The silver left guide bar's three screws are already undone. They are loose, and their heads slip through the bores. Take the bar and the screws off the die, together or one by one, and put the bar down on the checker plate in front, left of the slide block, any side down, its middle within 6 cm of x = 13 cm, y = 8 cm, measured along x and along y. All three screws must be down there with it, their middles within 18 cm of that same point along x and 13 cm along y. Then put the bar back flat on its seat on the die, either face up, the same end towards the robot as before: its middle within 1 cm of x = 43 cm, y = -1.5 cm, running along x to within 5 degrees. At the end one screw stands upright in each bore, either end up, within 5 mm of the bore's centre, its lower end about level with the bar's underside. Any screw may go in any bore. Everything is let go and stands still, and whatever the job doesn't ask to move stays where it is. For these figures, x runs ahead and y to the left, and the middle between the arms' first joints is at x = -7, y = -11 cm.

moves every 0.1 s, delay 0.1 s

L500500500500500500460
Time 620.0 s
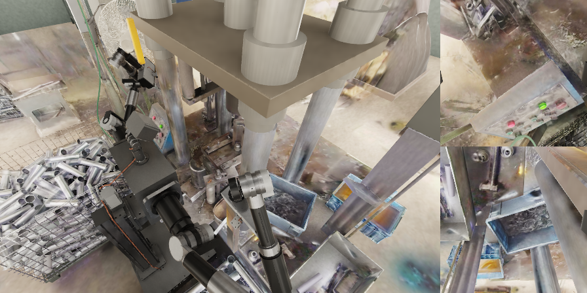C547 R525675329522596518438499578082e540663260 L408676546543583535506536407082e367685570

L501500500501500500460
L501500500501500500476
L500501500500500500491
hold
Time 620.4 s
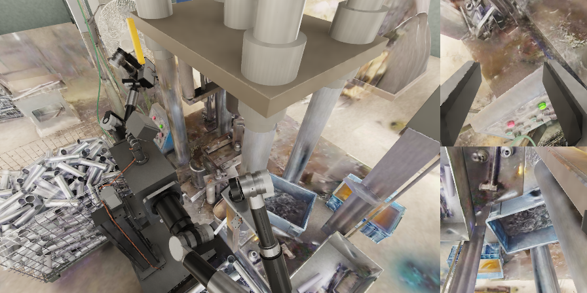C547 R525675329522596518438499578082e540663260 L408676546543583535506536407034e367685570

hold
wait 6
L501505500499500501500e499503501
L501520499494499504500e493513503
L499540498487497509500e483526505
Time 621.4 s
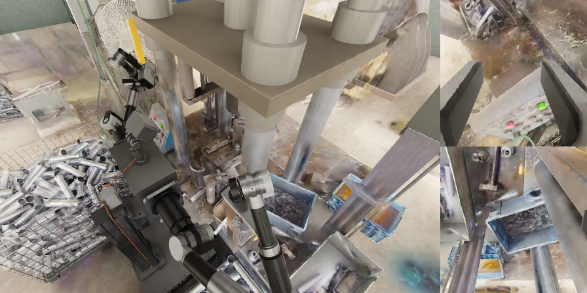C547 R525675329522596518438499578082e540663260 L409678546542585534506534406033e366688571

L495560495481495514500e473538506
L489577488475493518500e462548504
L479588478469489521500e451554500
L467591465464485525500e440555494
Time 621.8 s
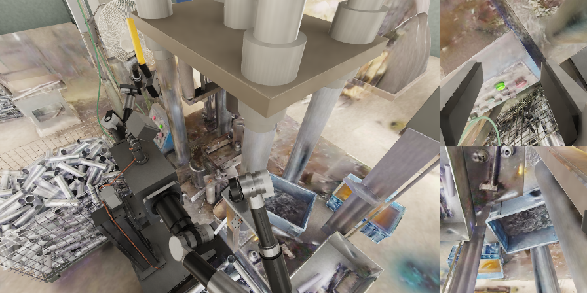C547 R525675329522596518438499578082e540663260 L406705541520598506510504401033e353703572

L455586451460482530500e430550486
L445574439457478534500e422542477
L440555430455473537500e415532468
L442532425454469541500e412517461
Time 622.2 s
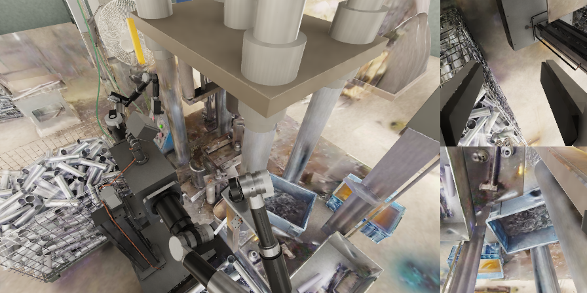C547 R525675329522596518438499578082e540663260 L387738518486584447547459422033e324722565

L451510428454466545500e414499455
L465492439456464548500e420481452
L480481454459464550500e429467452
L495479471461464550500e440454453
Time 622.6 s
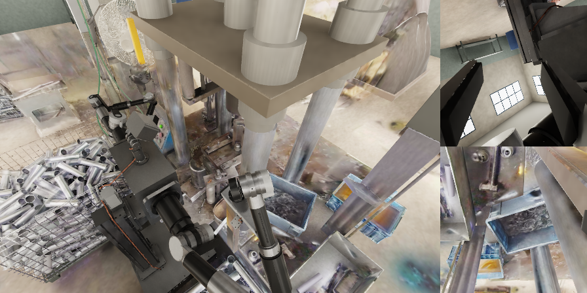C547 R525675329522596518438499578082e540663260 L371739489492518402597477488033e290720546

L504485487464466549500e452444457
L508493502468468547500e465440462
L508502512472471542500e477440467
L506509516477475536500e487445474
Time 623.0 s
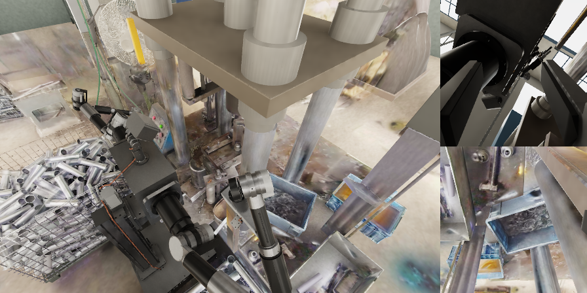C547 R525675329522596518438499578082e540663260 L374734486544479413582550529033e272699529

L502512517481480530500e494454481
L499512514486485522500e498465487
L499508508493491513500e500479492
L499503503498497505500e500492497
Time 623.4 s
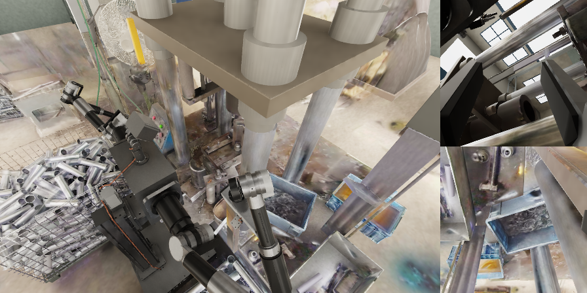C547 R525675329522596518438499578082e540663260 L375738493573483434547583530033e269682522

hold
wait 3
L502500499499500499500e501503502
L507498499496500498500e502509507
L514497499492499497500e505518514
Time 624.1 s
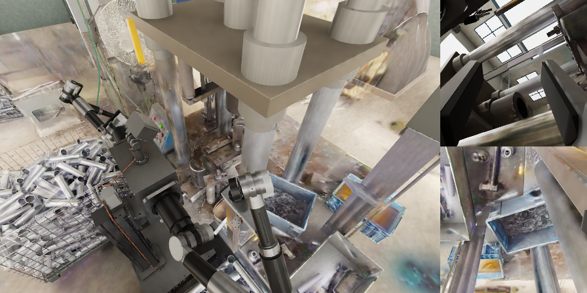C547 R525675329522596518438499578082e540663260 L375738493574482435545584529033e269681522

L521495499489499496500e507527519
L526494498486499494500e510536523
L531493497483499494500e514545526
L535492497479498494500e518552526
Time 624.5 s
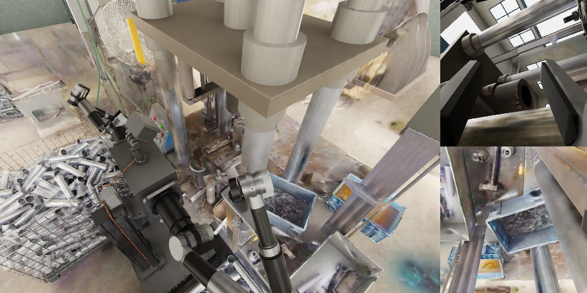C547 R525675329522596518438499578082e540663260 L385736492574466442550585514033e273694530

L538491497476498494500e522560524
L540492496474499494500e526567520
L542492496472499495500e531572514
L543493495470500496500e533574507
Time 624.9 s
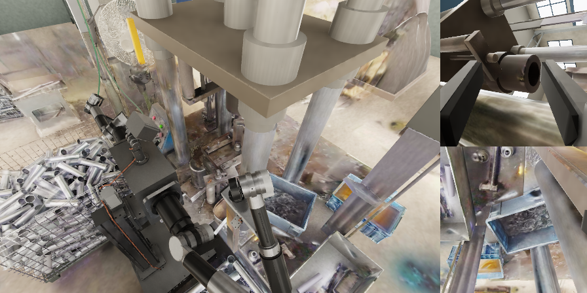C547 R525675329522596518438499578082e540663260 L402733492572442461557581486033e282719539

L543494494469501496500e537576499
L543495493469501498500e539575490
L542497491468502499500e540571482
L541498488468503499500e541568474
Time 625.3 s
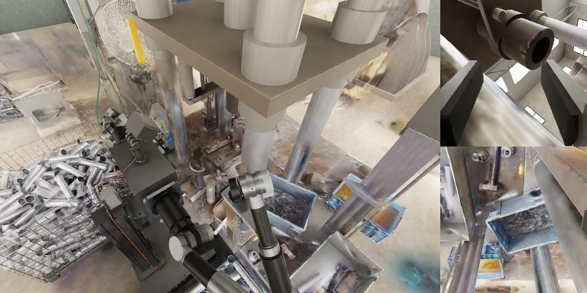C547 R525675329522596518438499578082e540663260 L420731490569428491560564452033e298749538

L540499486470504500500e541563468
L537499485471505500500e539555463
L535498483473506500500e537548460
L532497482475506500500e534541460
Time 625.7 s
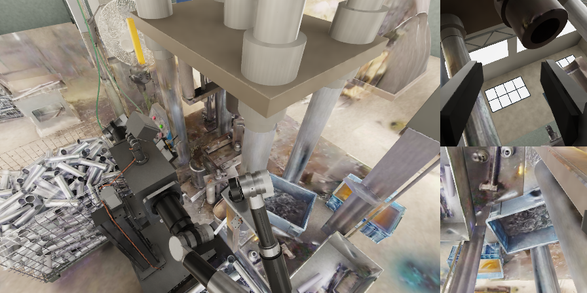C547 R525675329522596518438499578082e540663260 L437731484569430518556536426033e314774525

L528497483478506500500e531533461
L524497484482506500500e526526465
L518497486485504500500e520519471
L513497490489503500500e515513477
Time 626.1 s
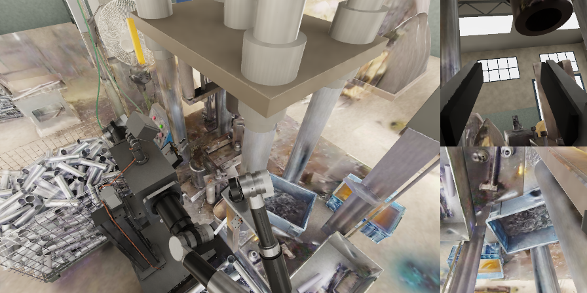C547 R525675329522596518438499578082e540663260 L448730478572438532549512414033e326787511

L508498494494502500500e508507487
L503499498e503502496
hold
hold
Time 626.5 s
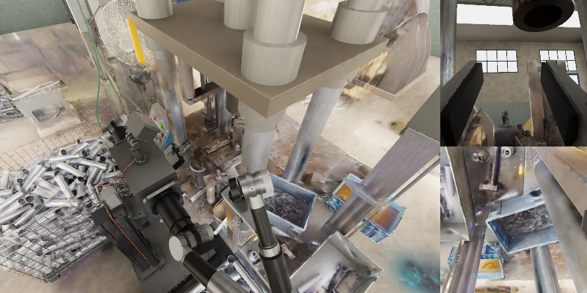C547 R525675329522596518438499578082e540663260 L451729475573441535547505412033e330791505

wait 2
L501498504499498500500e504501499
L505493516495493499500e516506494
L511488531491488497500e534511488
L516486541487483497500e551513483
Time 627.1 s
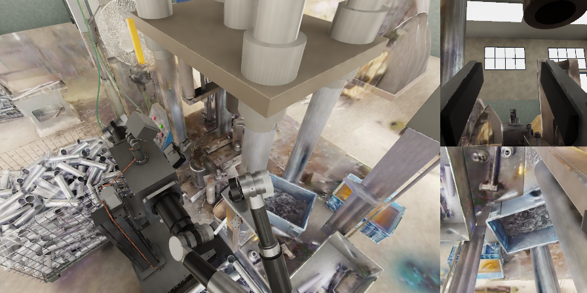C547 R525675329522596518438499578082e540663260 L453728481569443544554500416033e336792503

L519489546482479500500e565512478
L522495544478480504500e575508473
L527503534476483508500e580501469
L531510519474486513500e583493465
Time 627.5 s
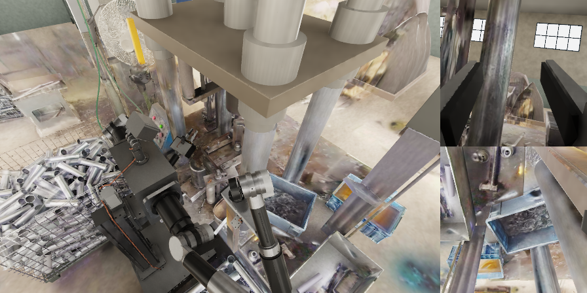C547 R525675329522596518438499578082e540663260 L461726500553463576577483439033e362796493

L534514501474492517500e583485462
L535514483475499520500e576478462
L532512469478504522500e567473462
L527508460482508520500e556472464
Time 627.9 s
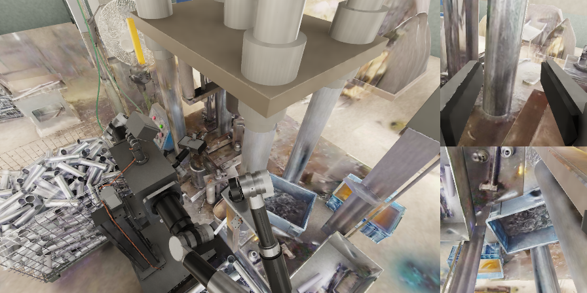C547 R525675329522596518438499578082e540663260 L474733499548509587587488453033e394790479

L521504459486510518500e543474469
L514501465491509514500e530479476
L507499478495506507500e517487486
L503499492498502502500e506495495
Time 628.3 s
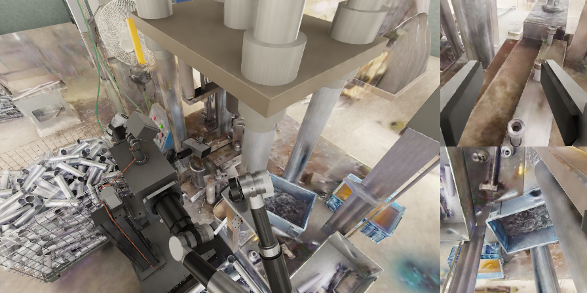C547 R525675329522596518438499578082e540663260 L482736484552536577583499444033e411781467

hold
hold
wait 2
L499512500e491507504
L498537501e472519510
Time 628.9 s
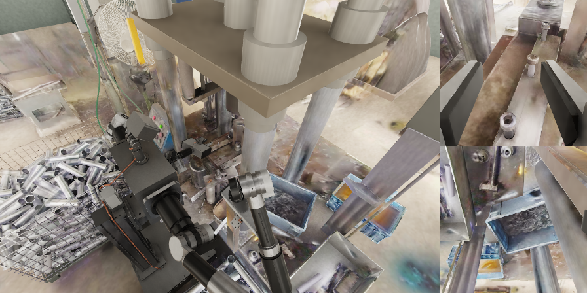C547 R525675329522596518438499578082e540663260 L482736483553537576582499443033e411781467

L496544501e467522511
L496525500e482511506
L499506500
hold
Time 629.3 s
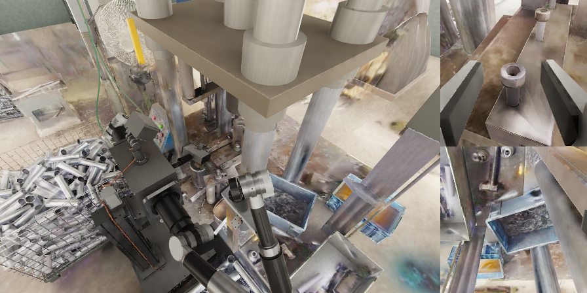C547 R525675329522596518438499578082e540663260 L481748484553538576582500443033e403786470

hold
hold
L500500500500500500467
L500500500500500500467
L500500500500500500488
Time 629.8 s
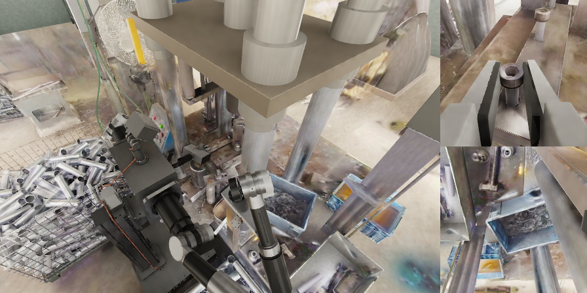C547 R525675329522596518438499578082e540663260 L481748484553538576582500443012e403786469

L500500500500500500489
L500500500500500500489
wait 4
L501484501e511493497
L500457501e531479490
L500452499e535476488
L501474499e518487493
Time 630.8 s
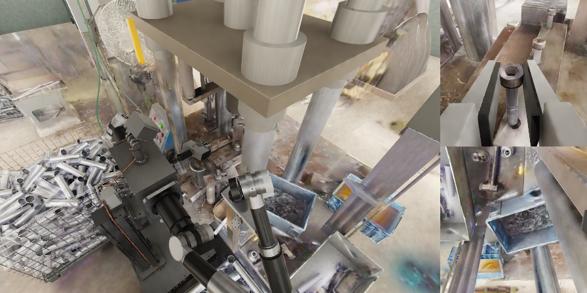C547 R525675329522596518438499578082e540663260 L481738484552538576582501443012e409782468

L500494500
L500500500
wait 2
L497501505501498499490e497503503
L491503518503494494490e486511510
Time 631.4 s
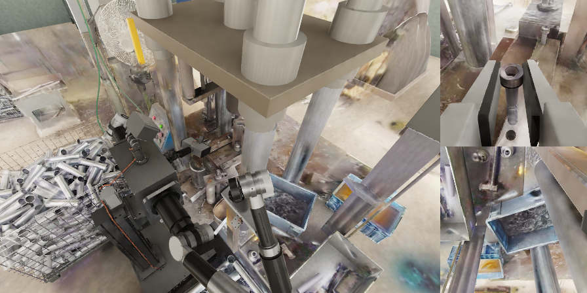C547 R525675329522596518438499578082e540663260 L482734484553537576583499444012e412780467

L483505533506489488490e471521518
L473507542510486485490e457527524
L465506543515486482490e444530529
L459503536518489481490e433529530
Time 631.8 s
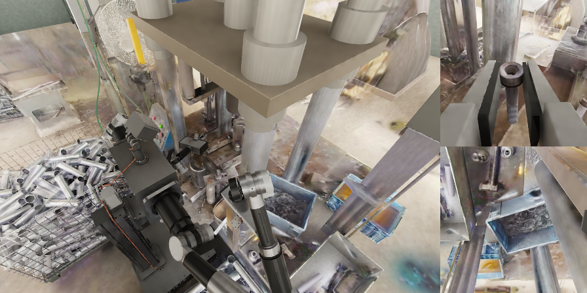C547 R525675329522596518438499578082e540663260 L473734498544517588590487457012e399788474

L457501525521494483490e426524529
L459499512522499485490e423518527
L464498500520503488490e427511523
L471499491518506492490e437504519
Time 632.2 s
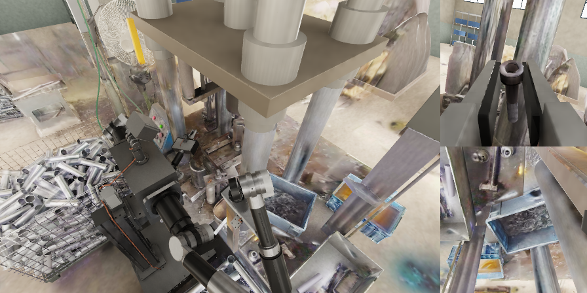C547 R525675329522596518438499578082e540663260 L456733506538478590587475457012e370797485

L480500488514507495490e450500515
L489502492508505498490e470499508
L495502497503502500490e488499503
hold
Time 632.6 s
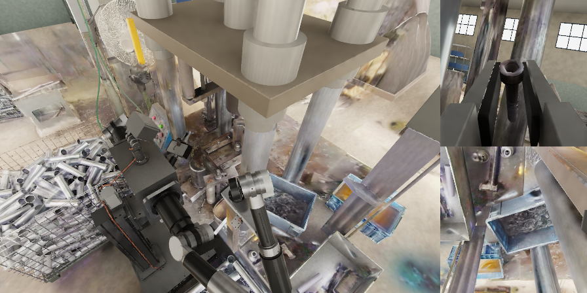C547 R525675329522596518438499578082e540663260 L449733502543461581581478446012e352797491

hold
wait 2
L503513500497501505490e492501493
L507547498489504518490e469501477
L505587491481509531490e443498461
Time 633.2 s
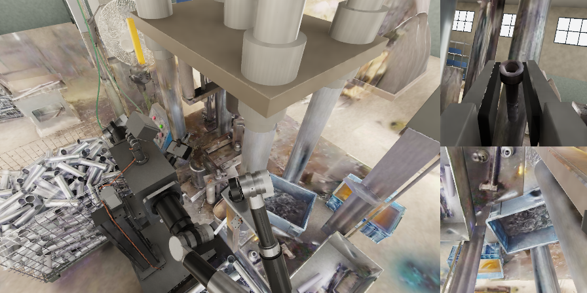C547 R525675329522596518438499578082e540663260 L450738502548468582582482445012e347797488

L494613478476513536490e426490452
L480616464474514535490e423481451
L472596458477513529490e435477457
L477559468485508518490e458482473
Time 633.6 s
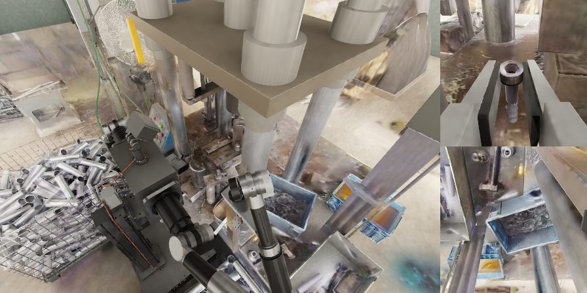C547 R525675329522596518438499578082e540663260 L447782490566524572574500432012e322793471

L488523487494503507490e483492489
L497504498
hold
hold
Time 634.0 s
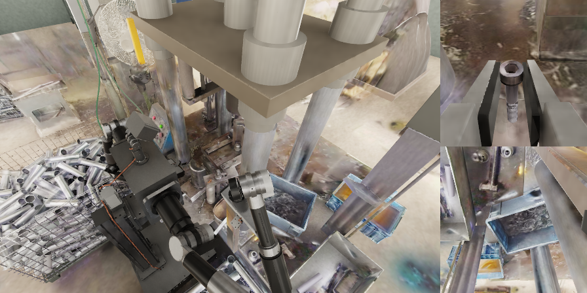C547 R525675329522596518438499578082e540663260 L442793485566537565570501429012e312789465

hold
L500504500e499500501
L499511499e498499504
L499513499e497499504
L500507500e499500502
hold
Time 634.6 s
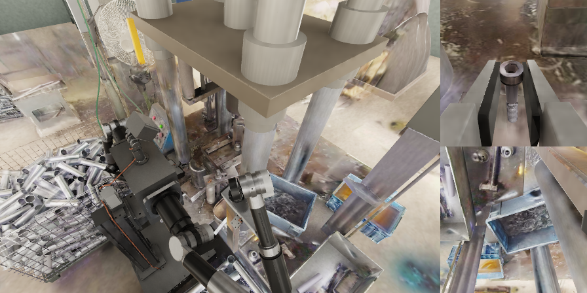C547 R525675329522596518438499578082e540663260 L442795485566536566570501429012e312789466

hold
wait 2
L500501500500500500522
L499501500500500500522
L499501499500500500512
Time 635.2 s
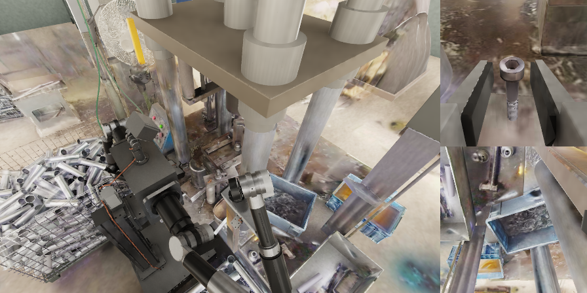C547 R525675329522596518438499578082e540663260 L442796485566536566570501429027e312789466

hold
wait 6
L505491503502500497500e503502505
L515466507507502489500e511506519
L525435508514505479500e520510538
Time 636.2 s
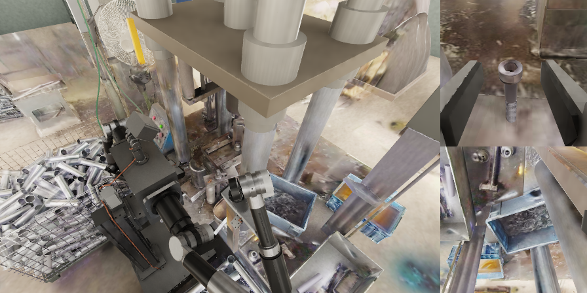C547 R525675329522596518438499578082e540663260 L443792485568532566570500429033e313790469

L527412504518507472500e528510552
L521402496521510469500e533507560
L512404486521512469500e532502562
L502418480519512472500e530497555
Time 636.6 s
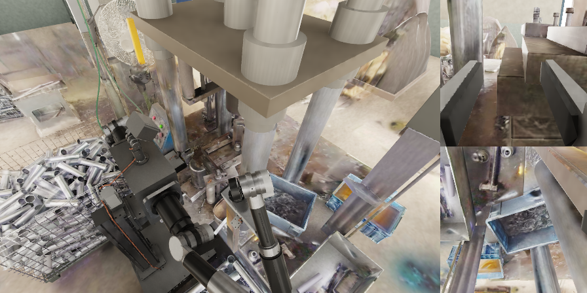C547 R525675329522596518438499578082e540663260 L453756485579484560559493420033e323793489

L496438479516510478500e524495544
L496464485510507487500e515496528
L498487494504503496500e506498511
L500498500
